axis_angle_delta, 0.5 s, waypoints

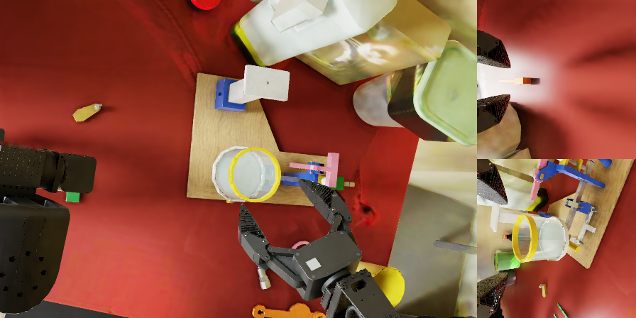R 426 28 194, 57 43 -70, -61 79 -1, 92. L 344 463 68, -7 42 -90, -99 -15 0, 37. Camera 366 336 868, 12 -35 -93, 28 -89 37

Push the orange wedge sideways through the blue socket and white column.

right position: 0.0 0.0 0.0; rotation: 0.91 -0.16 0.39 0.1; gripper: 9.2
left position: 0.0 0.9 -2.8; rotation: 0.03 -0.40 0.92 1.0; gripper: 3.6
